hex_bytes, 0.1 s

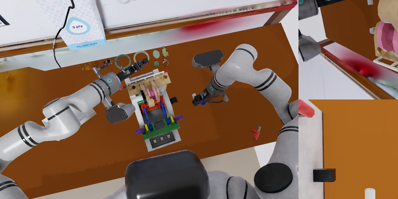R 201 868 219, -11 99 -9, 94 14 32, 43. L -22 702 307, 59 49 64, -62 79 -3, 18. Camera 975, 0 97 25, 100 0 0

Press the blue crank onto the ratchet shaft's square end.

82A7CE7CE7F27F65F0FFF800800800800800800B8E
